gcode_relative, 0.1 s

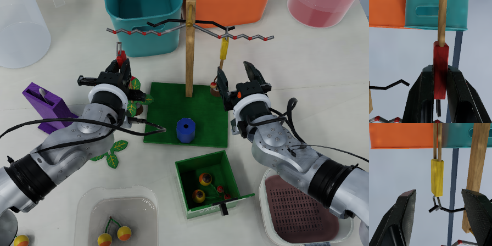R 432 -154 192, 97 15 -18, -15 99 -1, 47. L 461 49 195, 95 -20 -26, 20 98 -4, 12. Camera 80 -32 682, 45 -4 -89, -9 -100 0

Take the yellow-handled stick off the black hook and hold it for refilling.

T1 G91 G1 X0.0 Y0.0 Z0.0 A0.0 B0.0 C0.0 S46.0
T2 G91 G1 X4.6 Y-1.9 Z-0.6 A0.2 B-0.2 C0.0 S0.0
